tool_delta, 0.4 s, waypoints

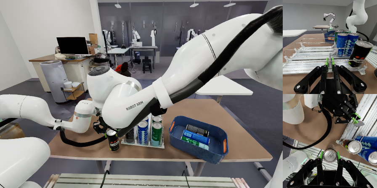R -147 441 417, -5 98 19, 96 -1 29, 54. L -77 503 598, 96 21 -16, -16 -1 -99, 13. Camera 569, 0 47 88, 100 1 0

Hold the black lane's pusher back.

R498498514500501500460 L500500500501501500499
